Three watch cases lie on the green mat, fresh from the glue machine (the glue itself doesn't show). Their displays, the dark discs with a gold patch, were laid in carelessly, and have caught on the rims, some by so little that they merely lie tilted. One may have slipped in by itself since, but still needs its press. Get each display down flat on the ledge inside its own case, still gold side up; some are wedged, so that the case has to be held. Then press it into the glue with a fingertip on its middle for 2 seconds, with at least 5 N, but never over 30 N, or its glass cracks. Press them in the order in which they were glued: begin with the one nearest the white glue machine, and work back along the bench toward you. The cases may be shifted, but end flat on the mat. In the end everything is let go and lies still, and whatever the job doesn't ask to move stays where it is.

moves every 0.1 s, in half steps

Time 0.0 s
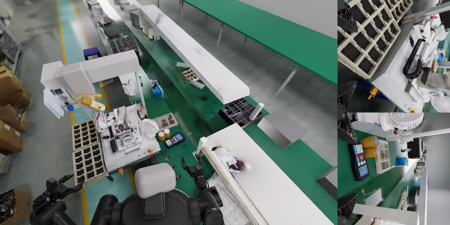C552 R532773365478526594597501523093e564748219 L341774325532558575592502460093e392757234

R490506502500496500500e499506506
R465522509497488497500e497518521
R432546520495476491500e497538542
R398566527492464488500e496552568
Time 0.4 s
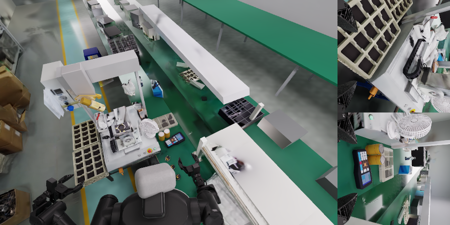C552 R523780367468530590594498535093e563753225 L341774325532558575592502460093e392757234

R378582529489454484500e494560587
R367588529487448479500e492560606
R370594528485446474500e490556620
R382594524485444469500e490548631
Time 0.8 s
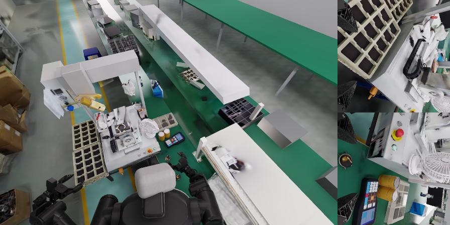C552 R498800371444547569574489567093e562764246 L341774325532558575592502460093e392757234

R407592522483448464500e490534636
R437582524483454460500e491522634
R466566528485462460500e492510628
R492550534488472462500e494500613
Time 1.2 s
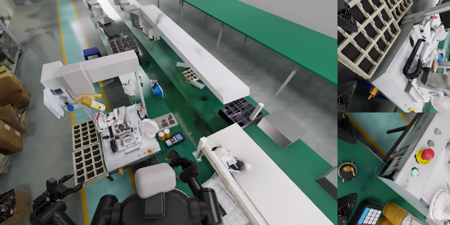C552 R488817375444570544546483587093e560768270 L341774325532558575592502460093e392757234

R508536532489480465500e495492594
R512520527492486473500e496490573
R509508519496492485500e498492543
R505504509499496493500e499496517
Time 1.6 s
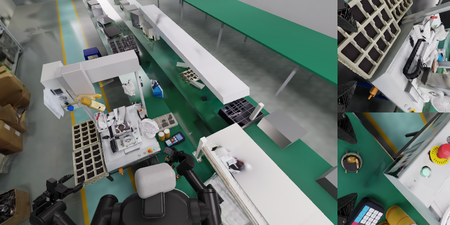C552 R489820379452580536536481591093e559767283 L341774325532558575592502460093e392757234

R504504502
hold
hold
hold
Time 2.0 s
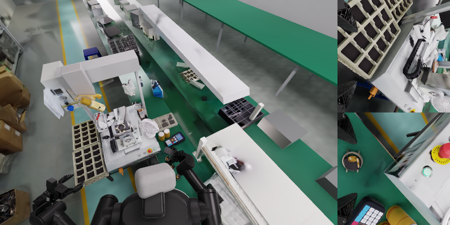C552 R490821380453581535535481592093e559767283 L341774325532558575592502460093e392757234

R501508492499510502481
R503512484499518502481
R498512479497518501483
R498506486499514502492
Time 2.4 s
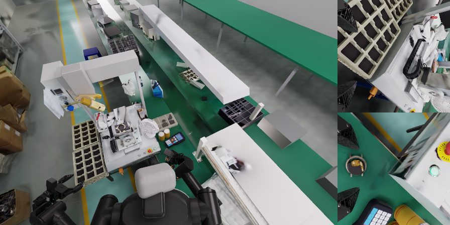C552 R490823377456581539544481588074e556768279 L341774325532558575592502460093e392757234

R496512494499506502483e506500496
R500522496500502500484e514496504
R505524502501500498485
R500522500500500500493
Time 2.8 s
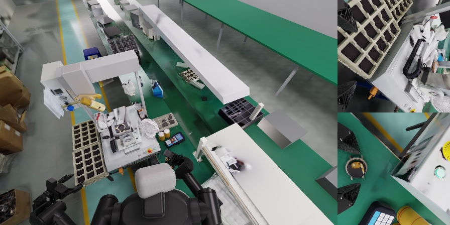C552 R490827377457581540546481587058e557768279 L341774325532558575592502460093e392757234

R501516498500500500491
R501510498500500500493
R501504498500500500489e514496504
R502502496503502499492e516496503
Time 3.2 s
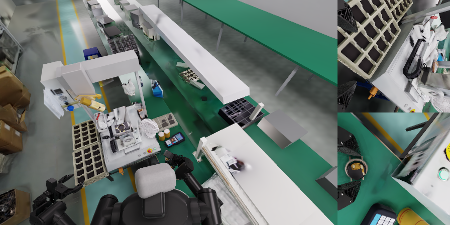C552 R490828377456580541546481587048e558768278 L341774325532558575592502460093e392757234

R501500492506502496485
R498502486507500494488
R499502488504500495492
R501504494
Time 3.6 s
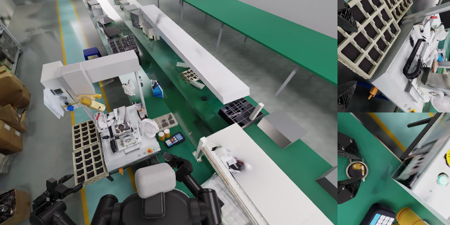C552 R490828375459580544546476586036e559768277 L341774325532558575592502460093e392757234

R501498498497500501507
R502492501497500501507
R504484506497500503516
R503476512497500503513
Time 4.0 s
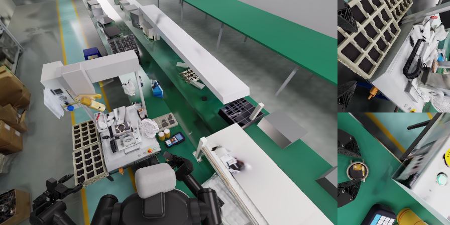C552 R490826375458580542545479587047e560767278 L341774325532558575592502460093e392757234

R503482512499500502509
R501490507e508496512
Re508496506
R501496503
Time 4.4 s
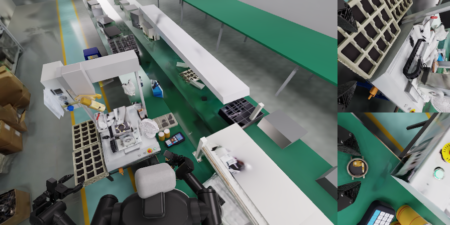C552 R491825376457580542545479587052e561767280 L341774325532558575592502460093e392757234

R497496501
hold
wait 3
R499498508500500500473
R497498516500500500473
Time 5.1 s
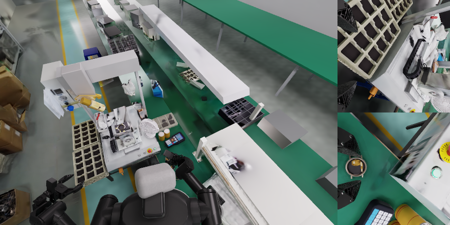C552 R490824377457580542546479586041e561767281 L341774325532558575592502460093e392757234

R499506513500502500460
R498512504498500499466
R502514496498500499477
R502512495500500500492
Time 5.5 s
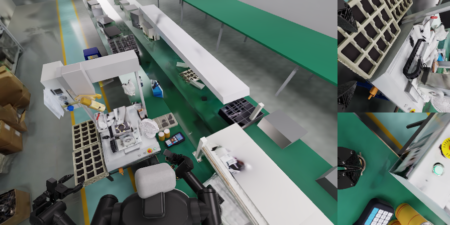C552 R490825378458580542546479586000e560767282 L341774325532558575592502460093e392757234

R503510493
R506512492e513496499
R508512492e513496499
R506510492
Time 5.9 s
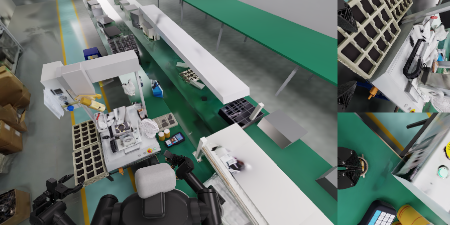C552 R491827377458580543546479586000e562767281 L341774325532558575592502460093e392757234

R505512489
R506514487
R505514489
R505514489
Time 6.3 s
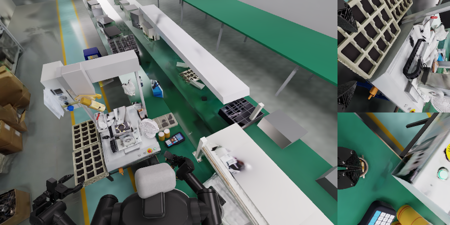C552 R491827377457579543546478586000e562767280 L341774325532558575592502460093e392757234

R507512490
R507512490
R505512489
R504512491
R506512492
R506512492
R504512491
R504512491
R504512491
R506512492
R506512492
R504512491
R504512491
R504512491
R506512492
R506512492
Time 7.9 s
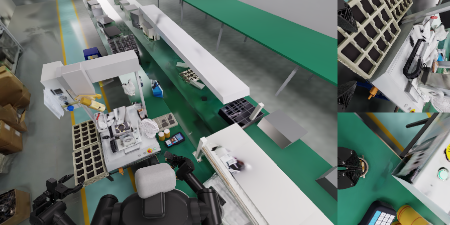C552 R491827377457579544546478586000e562767280 L341774325532558575592502460093e392757234

R504512491
R504512491
R506512492
R506512492
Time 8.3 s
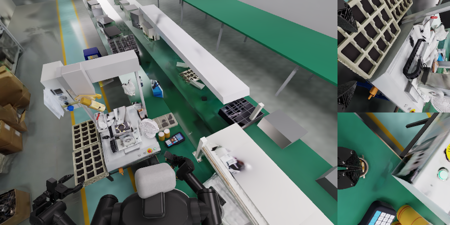C552 R491827377457579544546478586000e562767280 L341774325532558575592502460093e392757234

R504512491
R504512491
R504512491
R506510492
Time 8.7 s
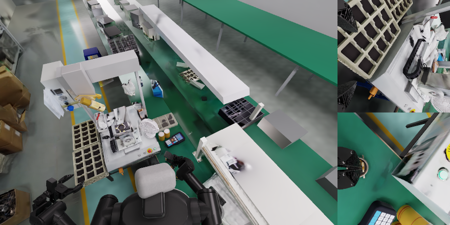C552 R491827377457579544546478586000e562767280 L341774325532558575592502460093e392757234

R506510492
R504512491
R504512491
R504512491
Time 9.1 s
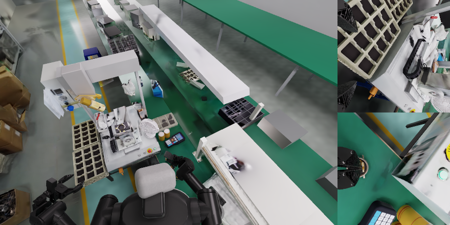C552 R491827377457579544546478586000e562767280 L341774325532558575592502460093e392757234

R503500499
R500488504
R498474504
R496460505
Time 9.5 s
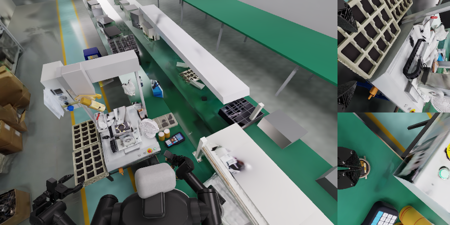C552 R491826376458581541546480586000e562767280 L341774325532558575592502460093e392757234

R501462498505510502514
R507472488507522505514
R509484469504528506529
R512486468504532506523
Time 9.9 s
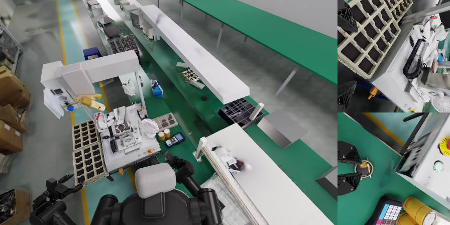C552 R494822372464579549559479578020e559768272 L341774325532558575592502460093e392757234

R512488468506534507533
R513490466506534507523
R516496463506534507532e468500424
R515498467504532506523e471496432
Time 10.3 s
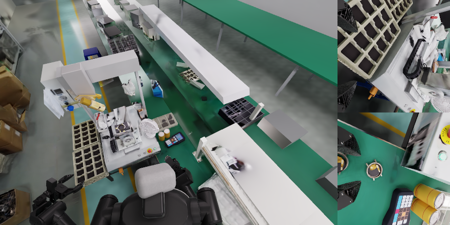C552 R497821365474576560577479560055e551769258 L341774325532558575592502460093e392757234

R511498481502520505515
R506496487502516505506
R510496491505518502500
R507498488505518502500e492494473
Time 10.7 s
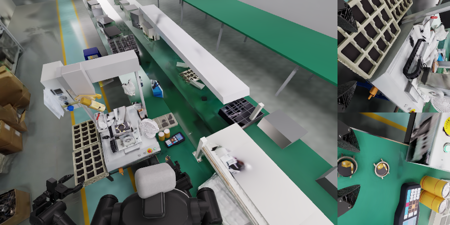C552 R498822361480575563584480550065e547768249 L341774325532558575592502460093e392757234

R507498488503514503500e505496483
R508496497502510501500
R508496497504510502500
R506496496504512502500e500496485
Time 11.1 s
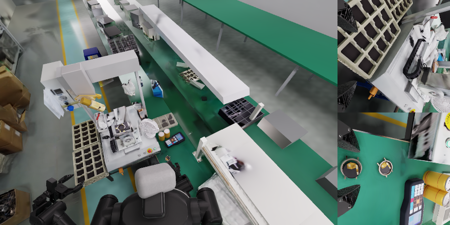C552 R500823358484574565588481543065e546767246 L341774325532558575592502460093e392757234

R510500493502512501500e507496488
R506494501504506502500
R502494505
R504494506
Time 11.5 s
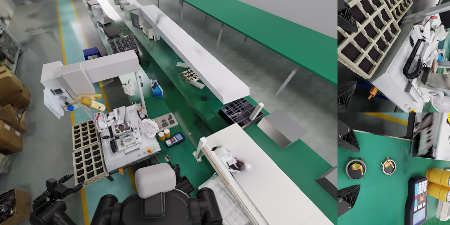C552 R500824357486574566590481540065e547767244 L341774325532558575592502460093e392757234

R503492508
R503492508
R502492510
R503494508
R502496505
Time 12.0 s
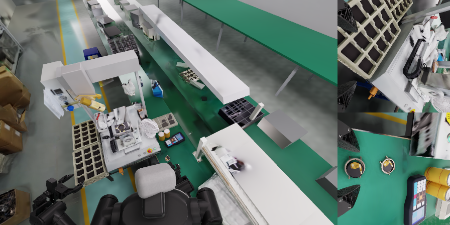C552 R501823358486573567590481540065e547767244 L341774325532558575592502460093e392757234

hold
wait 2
R502510501499508502493
R503524499499518502493
R499532493497512501492
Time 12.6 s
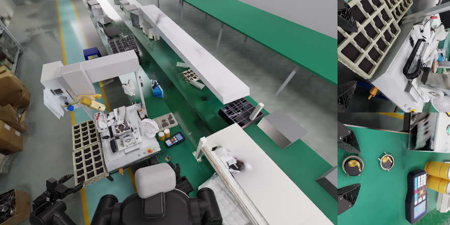C552 R501825359490572568592481533060e544766243 L341774325532558575592502460093e392757234

R498530490496502500495e520502509
R502520495498500499491e536504518
R504512500501500498493
R493506495500498500489
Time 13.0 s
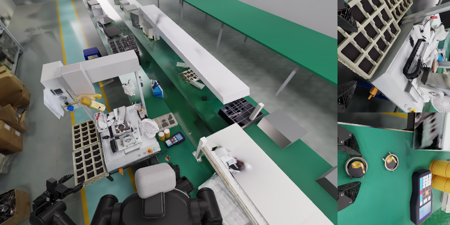C552 R502828358491573568593481532051e547767245 L341774325532558575592502460093e392757234

R492504492499498497492e518502513
R491504491501500494485e520504515
R489504491502498490488
R489504491501498494492
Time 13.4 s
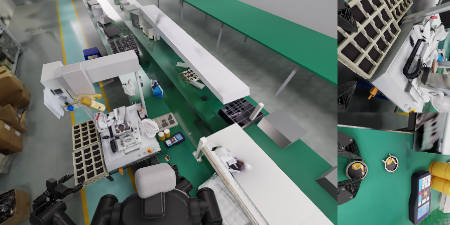C552 R500827358494572569592477532037e549767246 L341774325532558575592502460093e392757234

R492506492
R499500497497500501507
R503496499497500501507
R504486502498500504516e522502514
